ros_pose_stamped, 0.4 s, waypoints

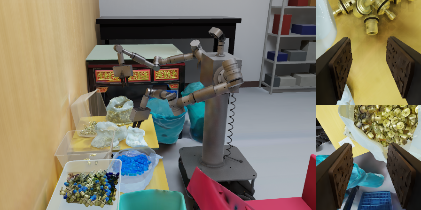R 587 -381 285, -12 6 -99, 90 -41 -13, 32. L 523 -55 56, 31 -7 -95, -73 -65 -19, 33. Camera 552 1775 902, -10 -93 -34, -99 10 0
right_pose: {position: {x: 0.5868, y: -0.3809, z: 0.2851}, orientation: {x: -0.839, y: -0.540, z: 0.036, w: 0.057}}
right_gripper: {position: 0.0316}
left_pose: {position: {x: 0.5232, y: -0.0545, z: 0.0556}, orientation: {x: -0.895, y: 0.415, z: -0.159, w: 0.032}}
left_gripper: {position: 0.0328}

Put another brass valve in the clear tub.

right_pose: {position: {x: 0.5901, y: -0.3804, z: 0.2859}, orientation: {x: -0.840, y: -0.538, z: 0.041, w: 0.056}}
right_gripper: {position: 0.0302}
left_pose: {position: {x: 0.5256, y: -0.0633, z: 0.0357}, orientation: {x: -0.913, y: 0.385, z: -0.127, w: 0.048}}
left_gripper: {position: 0.0324}
